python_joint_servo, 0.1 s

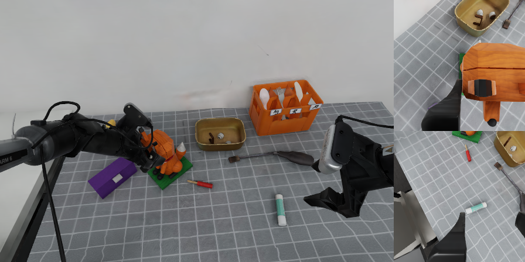R joints 13 63 -44 27 57 -63, 212 -174 220, 23 44 -87, 88 -47 0, 69. L joints -2 95 -51 -51 32 80, 360 178 139, 38 -44 -81, -75 -66 1, 82. Camera 11 42 616, 66 2 -75, -1 -100 -3
right.servo_j([0.224, 1.101, -0.772, 0.463, 0.992, -1.108])
right.gripper.move(0.069)
left.servo_j([-0.041, 1.655, -0.886, -0.882, 0.564, 1.398])
left.gripper.move(0.082)

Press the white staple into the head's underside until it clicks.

right.gripper.move(0.070)
left.servo_j([-0.043, 1.671, -0.865, -0.927, 0.539, 1.456])
left.gripper.move(0.041)
